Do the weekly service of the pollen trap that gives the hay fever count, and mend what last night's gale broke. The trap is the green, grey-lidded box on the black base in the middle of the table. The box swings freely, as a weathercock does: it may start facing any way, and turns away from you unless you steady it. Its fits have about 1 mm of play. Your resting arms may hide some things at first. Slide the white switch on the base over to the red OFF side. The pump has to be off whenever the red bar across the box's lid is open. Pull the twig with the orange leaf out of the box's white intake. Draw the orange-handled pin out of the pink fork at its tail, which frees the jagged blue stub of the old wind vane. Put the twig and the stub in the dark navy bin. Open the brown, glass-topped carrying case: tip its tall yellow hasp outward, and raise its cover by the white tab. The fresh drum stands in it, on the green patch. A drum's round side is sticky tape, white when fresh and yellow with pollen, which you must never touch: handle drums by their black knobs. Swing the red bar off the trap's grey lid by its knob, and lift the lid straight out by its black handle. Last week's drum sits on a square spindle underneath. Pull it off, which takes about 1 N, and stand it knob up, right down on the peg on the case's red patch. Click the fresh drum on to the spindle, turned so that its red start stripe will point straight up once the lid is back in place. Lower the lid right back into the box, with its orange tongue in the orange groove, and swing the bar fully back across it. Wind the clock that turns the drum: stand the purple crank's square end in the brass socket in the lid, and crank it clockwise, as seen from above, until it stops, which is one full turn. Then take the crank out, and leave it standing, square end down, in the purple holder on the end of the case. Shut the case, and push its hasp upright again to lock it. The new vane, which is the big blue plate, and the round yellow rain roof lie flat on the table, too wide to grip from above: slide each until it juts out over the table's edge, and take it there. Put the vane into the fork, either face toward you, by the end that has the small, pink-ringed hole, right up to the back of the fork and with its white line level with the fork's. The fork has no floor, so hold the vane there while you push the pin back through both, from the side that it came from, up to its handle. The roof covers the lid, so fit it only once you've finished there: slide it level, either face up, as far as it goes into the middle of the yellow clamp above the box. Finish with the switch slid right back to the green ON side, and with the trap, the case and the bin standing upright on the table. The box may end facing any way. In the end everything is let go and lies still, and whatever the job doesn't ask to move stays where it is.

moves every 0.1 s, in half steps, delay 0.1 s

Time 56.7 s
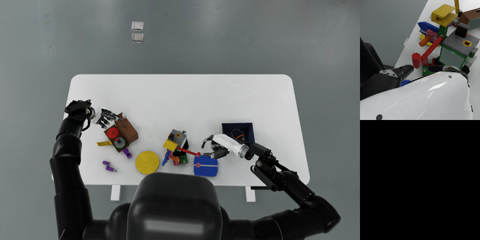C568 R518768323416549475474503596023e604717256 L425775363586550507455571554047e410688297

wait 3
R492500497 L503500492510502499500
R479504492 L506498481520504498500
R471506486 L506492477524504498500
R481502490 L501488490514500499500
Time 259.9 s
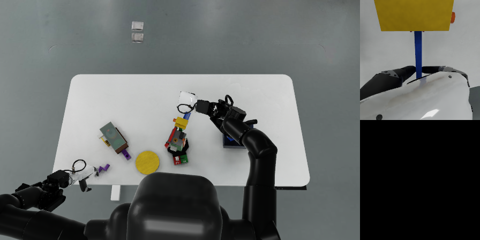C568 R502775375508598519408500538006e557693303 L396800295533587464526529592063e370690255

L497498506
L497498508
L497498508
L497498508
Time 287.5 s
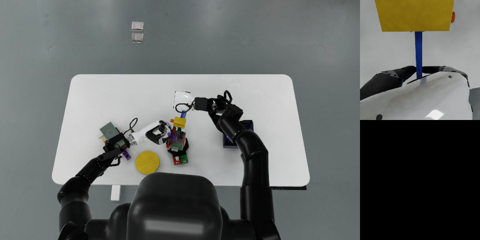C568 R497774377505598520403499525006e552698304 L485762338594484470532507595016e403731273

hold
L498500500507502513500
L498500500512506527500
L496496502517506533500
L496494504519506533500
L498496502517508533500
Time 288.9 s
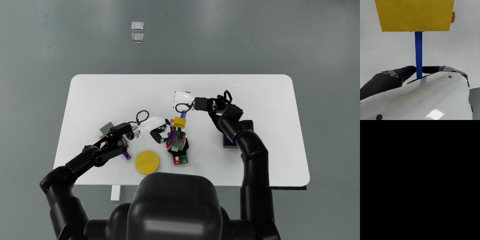C568 R497774377505598520403499525007e552698304 L484764338576555465541502591016e395717280

L502492502519508531500
L502494502511506517500
L504492502504502504500
hold
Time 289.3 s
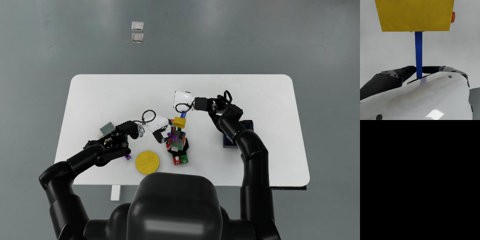C568 R497774377505598520403499525007e552698304 L484763338564569467544501590016e396713283

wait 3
L500498502
L500498504
L500500504500500500482
L500500502500500500482
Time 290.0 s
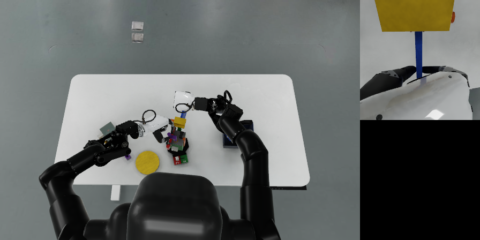C568 R497774377505598520403499525007e552698304 L484763338564569468544500590014e396713283

L500500500500500502493
L500500500500500502493
L500500500500500500493
hold
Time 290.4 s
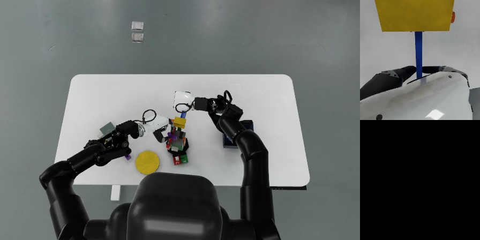C568 R497774377505598520403499525007e552698304 L484763338564570468544501590012e396713283

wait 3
L506498503
L515498509
L521496514
L525496516
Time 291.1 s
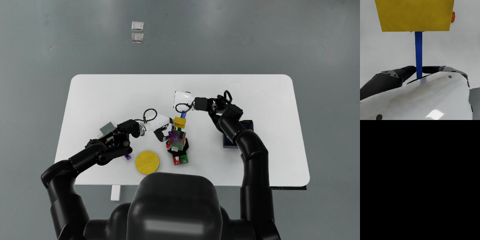C568 R497774377505598520403499525007e552698304 L486763340564570468544501590012e398713284

L529498510
L533498505
L532498495
L531498489
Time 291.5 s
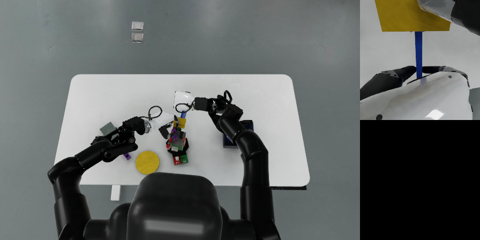C568 R497774377505598520403499525007e552698304 L491763342564570468544500590012e402714287

L527500484
L522500478
L516500473
L509500469
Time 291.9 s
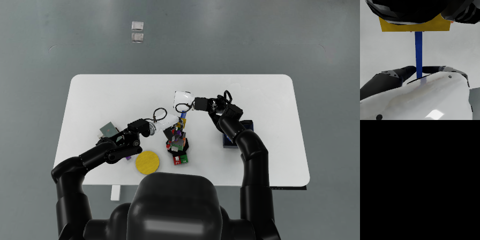C568 R497774377505598520403499525007e552698304 L495762339564570469544500590012e404715287

L499502468
L494502470
L484502475
L478502478
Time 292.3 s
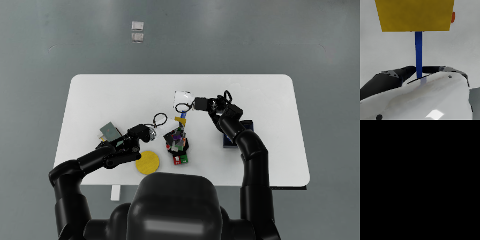C568 R497774377505598520403499525007e552698304 L495762334564570468544500590012e401716285

L475502488
L474502496
L480502500
L482502503
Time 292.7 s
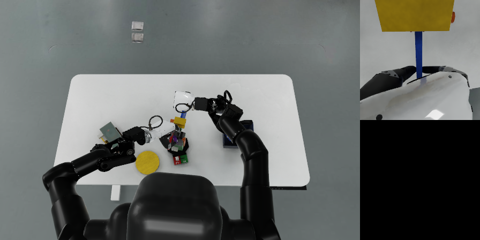C568 R497774377505598520403499525007e552698304 L491762332564570468545500589012e397715283

L481502508
L479502512
L485502511
L487502513
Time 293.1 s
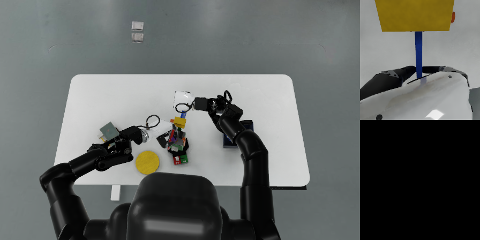C568 R497774377505598520403499525007e552698304 L488762332564569467545500589012e396714282

L487502515
L488502519
L486502521
L486502519
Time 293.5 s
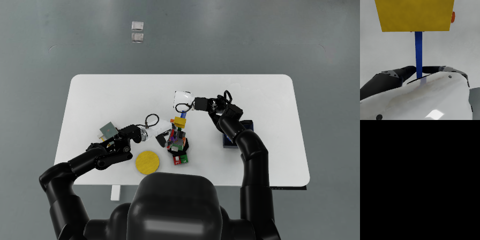C568 R498774377505598521403499525007e552698304 L488762333564569466546501589012e396714282

L490502519
L491502517
L497502514
L501502510
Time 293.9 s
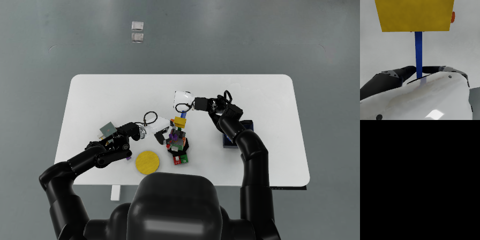C568 R498774377505598521403499526007e552698304 L486762336564569468544500590012e396713283

L501502508
L500500506
L500500506
L500500504
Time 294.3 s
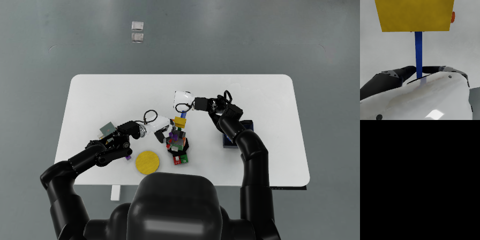C568 R498774377505598521403499526007e552698304 L486762338564570468544500590012e396713283

L502500504
L502500506
L504500506
L504500506
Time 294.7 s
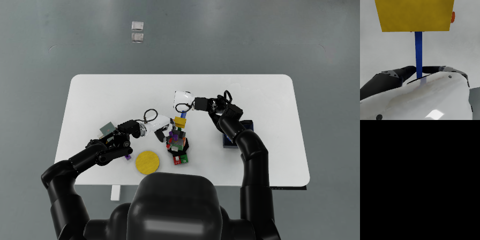C568 R498774377505598521403499526007e552698304 L486762339564570468544500590012e397713284

L504500506
L502500506
L502500504
hold
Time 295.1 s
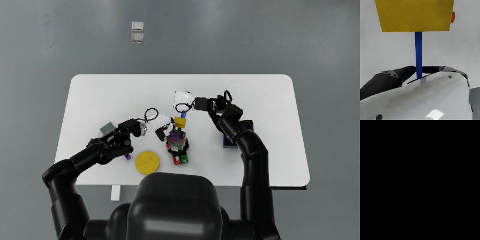C568 R498774377505598521403499526007e552698304 L486763340564570468544501590012e398713284

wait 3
L502498504
L504498506
L504500506
L502500504
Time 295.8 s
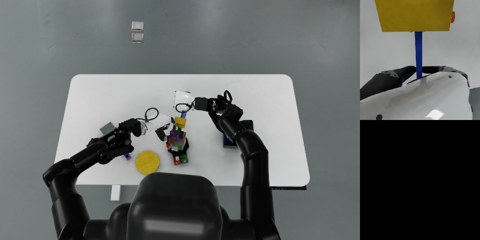C568 R498774377505598521403499526007e552698304 L487763340564570467545501589012e398713285

hold
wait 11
L500500500
L498500496
L495500492
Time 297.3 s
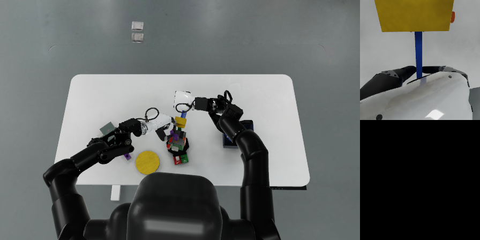C568 R498774377505598521403499526007e552698304 L487762340564570468545501590012e398713285

L493502489
L495490492
L496478496
L498480502
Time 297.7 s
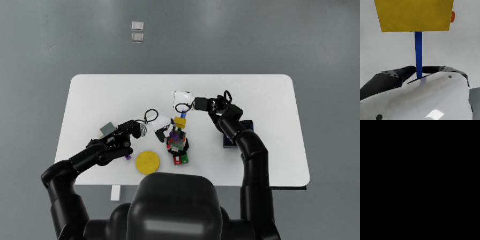C568 R497774377504598521403499525007e552698304 L486762338564570467545501590012e397713284

L500472506
L500472502
L498468502
L498476502
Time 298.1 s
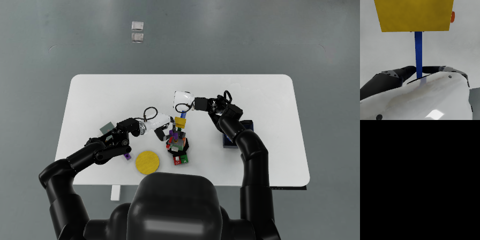C568 R497774377504598520403499525007e552698304 L486757338564569468544501590012e396711284

L488482499500496500493
L478486496500492500493
L469490494500490502493
L469494494500490502493
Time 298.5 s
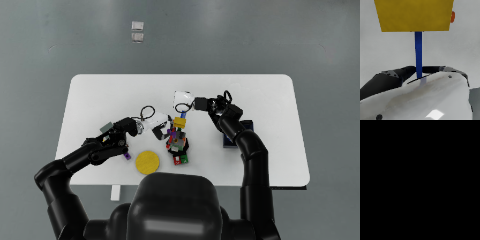C568 R497774377504598520403499525007e552698304 L484753338565570470541501591012e394710283

L471492494500492500493
L471498492498490500493
L469502494500488500493
L469506493500490500493
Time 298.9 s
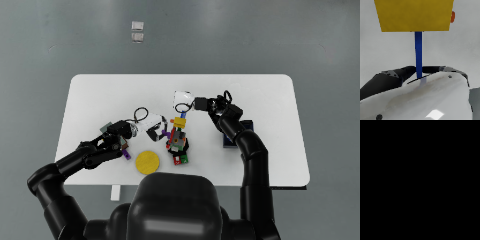C568 R497774377504598520403499525007e552698304 L478752337567570474535501594012e389709280

L467506493500490500493e477486484
L467506493500488502493e477484484
L467502495500488502493
L469502493498490500493
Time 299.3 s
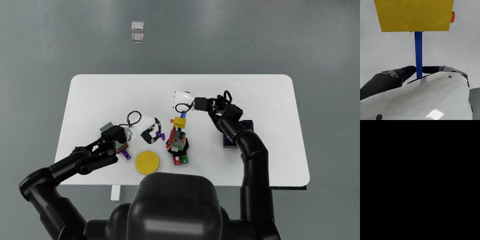C568 R497774377504598520403499525007e552698304 L473753335569570480528501596012e385707276

L473504494498492500493
L474506496500492500493
L471508494500490500493
L467510493500488502493
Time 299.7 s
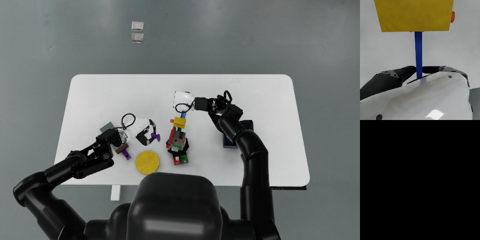C568 R497774377504598520403499525007e552698304 L468754334570569484522501598012e382706273

L469508493500488502493e483482485
L469508493498490500493e483480485
L470504496500490500493
L469506494500490500493
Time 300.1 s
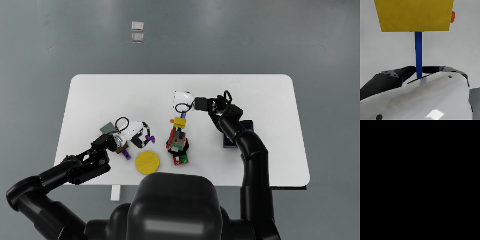C568 R497774377504598520403499525007e552698304 L462755333571570489514501599012e379704269

L471508492500490502493
L471510494500490502493
L473512492500490500493
L471514492500490500493e489484487
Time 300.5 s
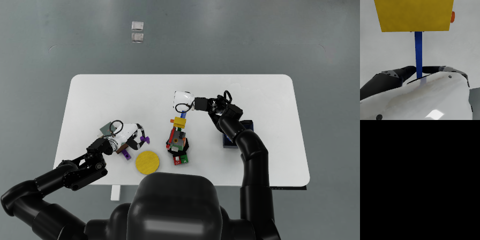C568 R497774377504598520403499525007e552698304 L456757332571570494507501600012e376703266

L471516490498490500493e489482489
L472506498500490502493
L473510494500492502493
L473514492500492500493
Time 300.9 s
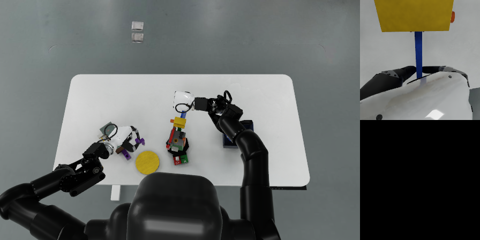C568 R497774377504598520403499525007e552698304 L451759330572570499500501600012e375701263

L471514490498490500493
L471516490498490500493
L473518492500490500493
L473518492500492502493
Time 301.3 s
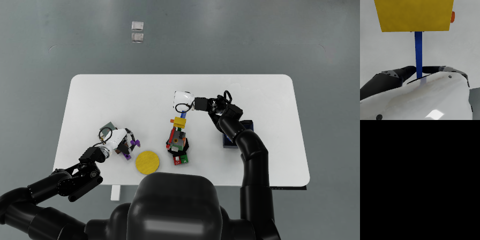C568 R497774377504598520403499525007e552698304 L446762329572570504493501600012e373700260

L475518490498492502493e496488494
L475518490498490500493e496486496
L476508498502490500493
L476512496500492500493
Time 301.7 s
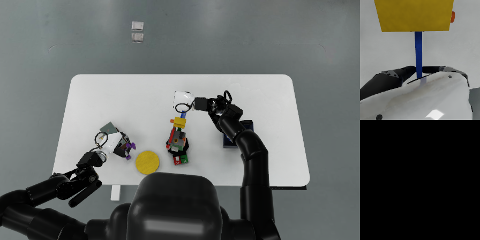C568 R497774377504598520403499525007e552698304 L441765328571570509487501599012e372699258

L475516492498492500493
L473518494498490500493
L473520492500490502493
L473522492500492502493
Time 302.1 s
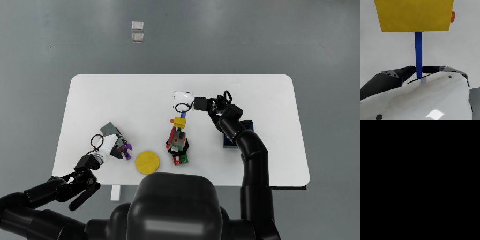C568 R497774377504598520403499525007e552698304 L436768327571570513481501598012e372699256

L475520492498492500493
L477518494498492500493
L479516494498494500493
L481514494498494500493
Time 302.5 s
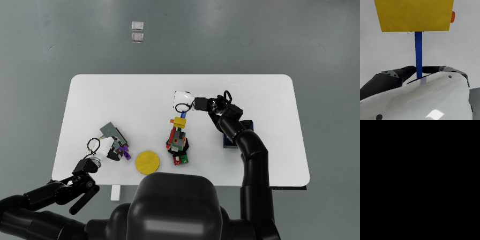C568 R497774377504598520403499525007e552698304 L432771326570570517476501597012e371699255

L482514496498494502493
L486514495500494502493
L490512497
L496514496
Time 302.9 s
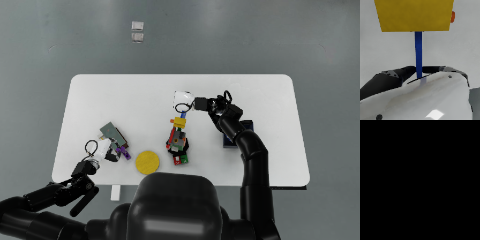C568 R497774377504598520403499525007e552698304 L429774325569570519472501596012e371700254

L498514498
L498514498
L498512498
L498510498
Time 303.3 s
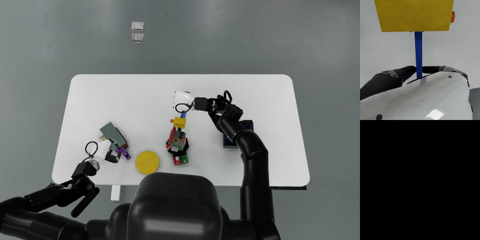C568 R497774377504598520403499525007e552698304 L429776325569570520472501596012e371701254

L498510498e501514490
L498506500e501514488
L499512492
L500510496
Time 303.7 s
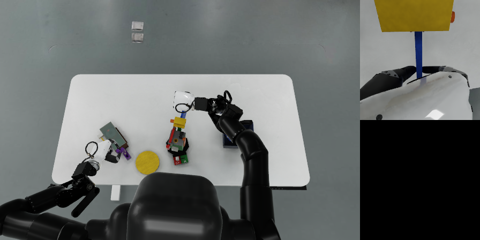C568 R497774377504598520403499525007e552698304 L428777325569570520472501596012e371703252

L500508500
L500508500
L500508500
L500508498
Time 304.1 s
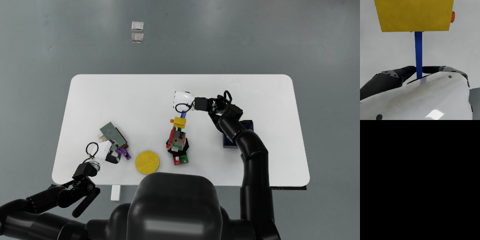C568 R497774377504598520403499525007e552698304 L428778325569570520472501596012e372704252

L500508498
L500508498e501514490
L500508500e501514490
L500514494
